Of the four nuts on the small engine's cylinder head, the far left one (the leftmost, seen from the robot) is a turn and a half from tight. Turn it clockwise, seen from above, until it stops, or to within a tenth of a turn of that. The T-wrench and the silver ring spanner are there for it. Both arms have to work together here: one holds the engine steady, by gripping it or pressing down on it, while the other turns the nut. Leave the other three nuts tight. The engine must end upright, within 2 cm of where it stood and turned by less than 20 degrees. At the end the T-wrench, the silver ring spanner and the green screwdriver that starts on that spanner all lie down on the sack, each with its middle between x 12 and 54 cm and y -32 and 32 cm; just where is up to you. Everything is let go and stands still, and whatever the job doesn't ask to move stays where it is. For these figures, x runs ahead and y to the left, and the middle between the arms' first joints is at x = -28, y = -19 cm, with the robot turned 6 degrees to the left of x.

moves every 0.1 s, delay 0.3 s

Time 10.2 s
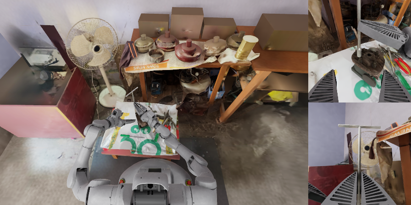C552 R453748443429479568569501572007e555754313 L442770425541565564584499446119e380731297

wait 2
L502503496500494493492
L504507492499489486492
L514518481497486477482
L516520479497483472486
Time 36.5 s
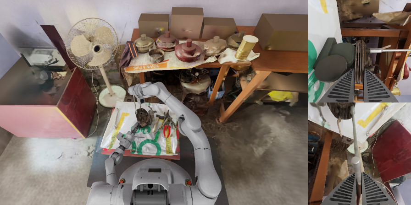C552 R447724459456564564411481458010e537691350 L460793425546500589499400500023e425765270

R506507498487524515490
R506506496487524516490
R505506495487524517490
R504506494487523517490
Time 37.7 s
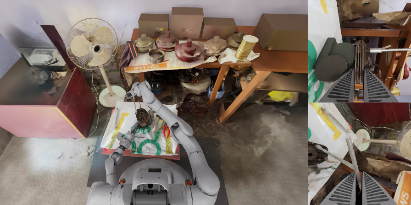C552 R458725458476573564460432562013e528704345 L460793425546500589499400500023e425765270

R497505494
R497505494
R497505494
R497505494
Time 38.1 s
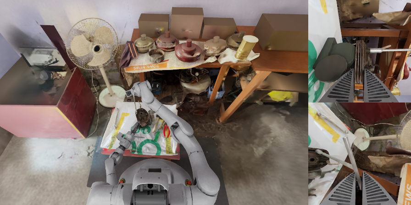C552 R459725458477573564465432565013e528703346 L460793425546500589499400500023e425765270

R497505495
R497505495
R497505495
R497505495
R497505495
R497505495
R497505495
R497505495499495497490
R496504495501491494490
R497503497502490492490
R498503498502490491490e514490507
R499503498501494495490e512491506
R505503499
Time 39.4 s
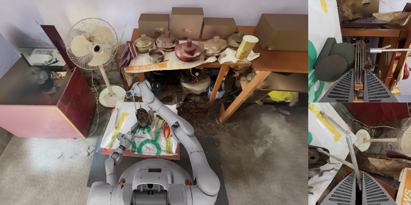C552 R457725457476573563455434559012e530702347 L460793425546500589499400500023e425765270

R502504498499500499532
R501503498499500499532
R501503498499500499525
R500501499500499500507
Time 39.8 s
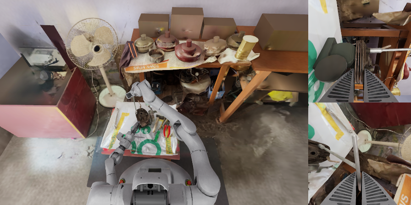C552 R457725457475574563449435556017e532700348 L460793425546500589499400500023e425765270

R500500499500499500505
R500501500
hold
R503491492503502501500
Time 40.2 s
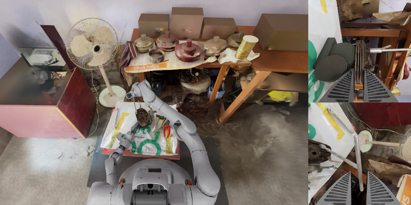C552 R457726456475574563449435556038e533700348 L460793425546500589499400500023e425765270

R506481484506503501500
R511473477511500497500
R515463473515497493500
R516458475519487483500
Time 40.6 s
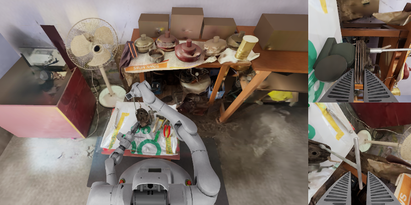C552 R458723453476571566450433555038e538699349 L460793425546500589499400500023e425765270

R514459477521478474500
R510470482520474469500
R507479488518473467500e536452496
R503485492516472466500e530446494
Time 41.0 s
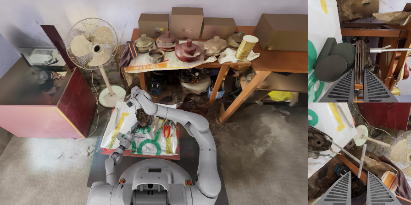C552 R461711441477559577426438526038e555691351 L460793425546500589499400500023e425765270

R503478496516472467500
R501486496515471467500
R501492498515471466500
R501494499515471467500
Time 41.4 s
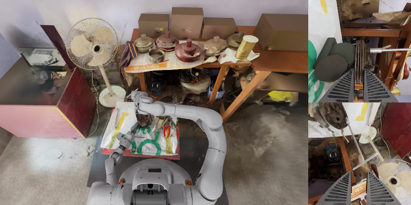C552 R462707436472554579404480480038e567675349 L460793425546500589499400500023e425765270

R500495499515471467500
R499498499515470468500
R498499498515469469500
R499502498514469470500
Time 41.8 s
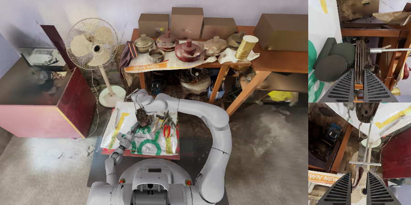C552 R461706435463553577425532442038e570663346 L460793425546500589499400500023e425765270

R497501498512471474500
R499500498508481484500e507492495
R495499498508477485500e510496495
R492506498509466478500
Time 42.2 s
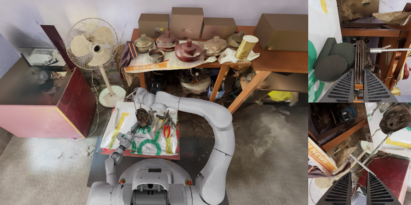C552 R459708435453556568478567429038e571656344 L460793425546500589499400500023e425765270

R491507500508461478500
R487502502505463483500
R493504501502476489500
R496509501499484493500
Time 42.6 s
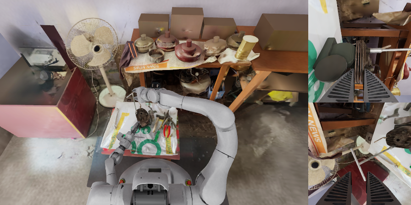C552 R456710434443564552528574439038e573655342 L460793425546500589499400500023e425765270

R495509501497486493500
R495505501499491496500
R496503500500497499500
hold
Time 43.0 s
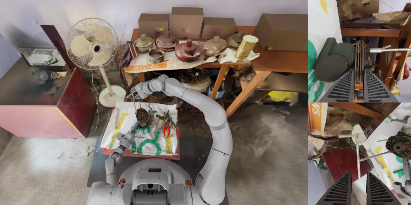C552 R455712435440572534554568451038e568658345 L460793425546500589499400500023e425765270

hold
hold
hold
R491507505500500501496
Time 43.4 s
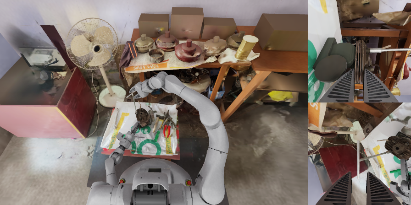C552 R454713435440573533556568452038e563662347 L460793425546500589499400500023e425765270

R483514510499501502500
R478522511499501501495
R477525510
R481522508500499500495
R484517506
R489511504500500500494
